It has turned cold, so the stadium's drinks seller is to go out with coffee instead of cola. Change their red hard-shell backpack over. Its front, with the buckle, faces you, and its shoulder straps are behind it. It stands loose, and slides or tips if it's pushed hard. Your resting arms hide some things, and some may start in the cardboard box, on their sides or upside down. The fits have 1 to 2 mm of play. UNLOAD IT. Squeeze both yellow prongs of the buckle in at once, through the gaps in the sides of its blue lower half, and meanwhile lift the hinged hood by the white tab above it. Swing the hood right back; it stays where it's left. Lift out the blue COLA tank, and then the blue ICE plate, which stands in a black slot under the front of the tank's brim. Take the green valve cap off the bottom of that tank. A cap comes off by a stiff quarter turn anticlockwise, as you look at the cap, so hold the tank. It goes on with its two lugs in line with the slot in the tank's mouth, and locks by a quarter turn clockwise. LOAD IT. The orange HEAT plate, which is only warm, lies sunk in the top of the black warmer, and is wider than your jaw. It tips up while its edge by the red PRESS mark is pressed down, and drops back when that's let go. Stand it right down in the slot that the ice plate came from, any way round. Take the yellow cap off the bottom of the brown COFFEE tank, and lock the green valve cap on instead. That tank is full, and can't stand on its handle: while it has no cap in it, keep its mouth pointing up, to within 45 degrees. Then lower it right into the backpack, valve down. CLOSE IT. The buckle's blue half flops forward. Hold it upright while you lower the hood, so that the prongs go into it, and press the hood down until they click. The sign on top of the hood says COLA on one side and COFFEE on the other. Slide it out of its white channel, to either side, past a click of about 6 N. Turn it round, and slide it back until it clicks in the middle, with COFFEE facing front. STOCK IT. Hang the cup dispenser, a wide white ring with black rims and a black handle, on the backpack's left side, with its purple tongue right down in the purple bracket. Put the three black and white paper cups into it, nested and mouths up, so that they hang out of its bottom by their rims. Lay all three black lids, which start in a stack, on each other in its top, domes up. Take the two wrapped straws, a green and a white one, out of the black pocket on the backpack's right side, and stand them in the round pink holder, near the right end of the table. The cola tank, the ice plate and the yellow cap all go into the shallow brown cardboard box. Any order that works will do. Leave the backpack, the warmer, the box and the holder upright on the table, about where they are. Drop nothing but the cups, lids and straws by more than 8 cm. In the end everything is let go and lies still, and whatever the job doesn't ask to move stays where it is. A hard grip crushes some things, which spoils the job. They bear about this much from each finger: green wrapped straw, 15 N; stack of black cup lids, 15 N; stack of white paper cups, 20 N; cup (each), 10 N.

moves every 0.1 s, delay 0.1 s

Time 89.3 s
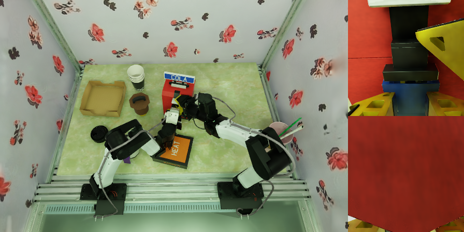C560 R497699382429532562514594468031 L497719385522506597597500478026

R502488502487498501500
R503486500482498503500
R503478502481498505500
R503473504481498507500
R503471506481498507500
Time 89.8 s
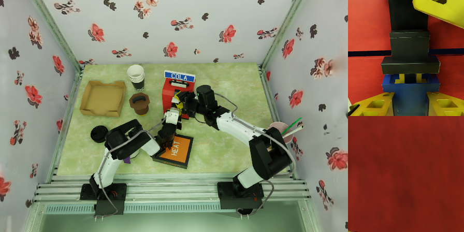C560 R498691385428543554512585449031 L497719385522506597597500478026

R503475506480498507500
R503484504477498506500
R503492502475497505500
R502500497480497503500
R502504493486497502500
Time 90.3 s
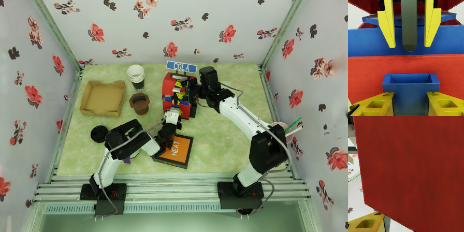C560 R498682390426548547506574433031 L497719385522506597597500478026

R502508490491497501500
R502508491493497501500
R502506493494497501500
R502506493495497501500
R501505495496498501500
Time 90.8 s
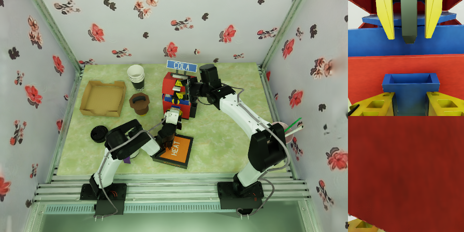C560 R499683388425550543507571430031 L497719385522506597597500478026

R500503496497498501500
R500502498
R500502499
hold
hold
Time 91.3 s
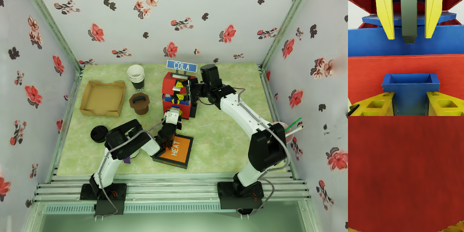C560 R499683387424550541507569428031 L497719385522506597597500478026

hold
hold
hold
hold
hold
L500500500500500500530
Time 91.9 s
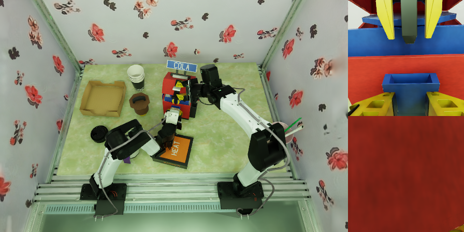C560 R499684388424551541507569428031 L497719385522506597597500478032

L500500500500500500530
L500500500499500500517
hold
hold
hold
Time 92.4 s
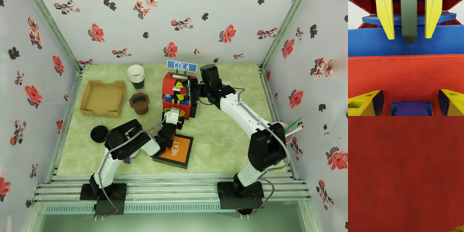C560 R499684388424551541507569428031 L497719385522506597597500478055

hold
hold
hold
hold
hold
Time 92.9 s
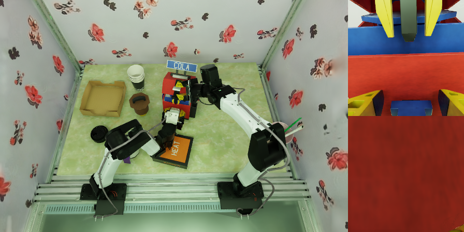C560 R499684388424551541507569428031 L497720385522507597597501478055

L500498500
L500497500
L500497500
L500497500
L500496500
L500496500
L500497500
L500497500
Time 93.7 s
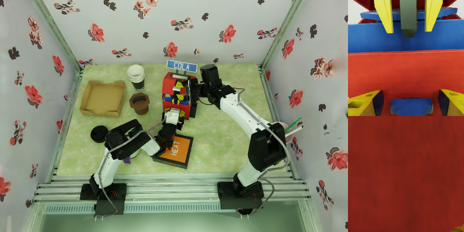C560 R499684388424551541507569428031 L497720385522507597597501478055

L500497500
L500497500
L500497500
L500497500
L500498500
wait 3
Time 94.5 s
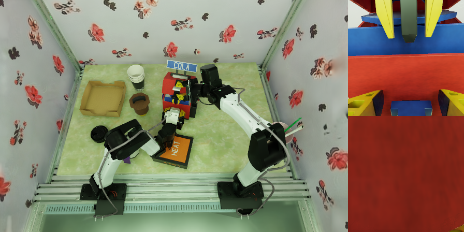C560 R499683388424551541507569428031 L497719385522506597597500478055

R506497497 L498500492
R511493494 L497499485
R521487488 L493499470
R529480480 L489500458
R532473468 L492488462499500501500
R529470457502497500500 L494472475499499500500
R522479457500495500500 L493469488499497500500
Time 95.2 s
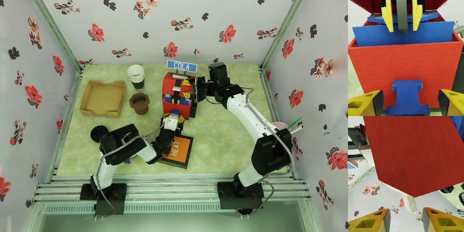C560 R509674384425548546503571430031 L496710375525505597597498475055

R519489456498495499500 L492473496496497502500
R518496458496495499500 L494485499493498506500
R518499458495496498500 L497489503492498507500
R514498463496496499500 L500491504493499506500
R512498466497496499500 L500501503494499506500
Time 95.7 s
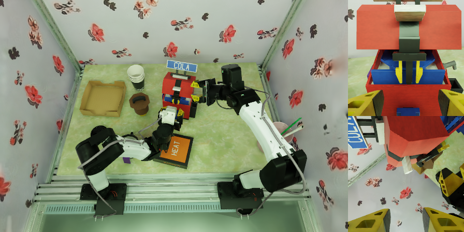C560 R515667374425549545504571430031 L496697375524507597597495476055

R511501469497496499500 L498511501495499506500
R511502471497496499500 L498515500496499506500
R510501472497496500500 L499512500497499504500
R508502474497495500500 L499509501498499503500
R506503476498496500500 L500508501498499503500
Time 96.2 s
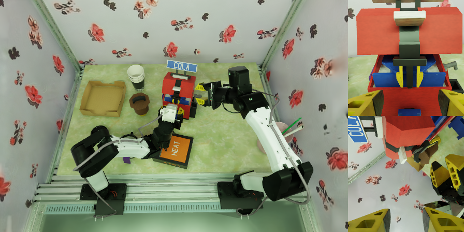C560 R519665369425549545504570429031 L495698375524511597597498476055

R505502477498496500500 L500507501
R505501477499496500500 L501505501
R506501478498496500500 L501503501
R505502480498496500500 L501503501
R503503482498496500500 L500503501
